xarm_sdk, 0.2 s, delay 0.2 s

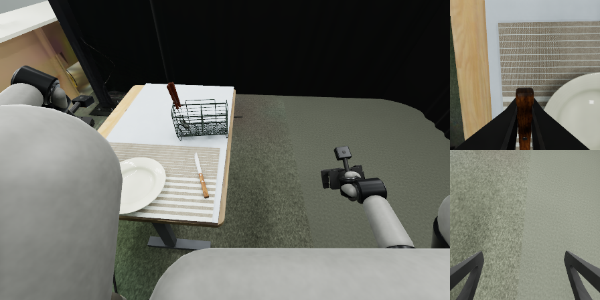R 536 -357 -51, 73 -13 -67, 1 -98 20, 89. L 535 495 124, 30 -3 -95, -10 -100 0, 12. Base. Camera 63 61 568, 70 1 -72, 0 -100 0
right.set_servo_cartesian([536.5, -356.9, -51.2, 163.1, -45.5, 13.1])
right.set_gripper_position(840)
left.set_servo_cartesian([534.7, 494.7, 124.0, -179.9, -17.8, -5.8])
left.set_gripper_position(117)
base.move(0.0, 0.0, 0.0)

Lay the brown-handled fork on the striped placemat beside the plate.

left.set_servo_cartesian([529.3, 506.2, 83.5, -179.9, -15.5, -2.7])
left.set_gripper_position(49)
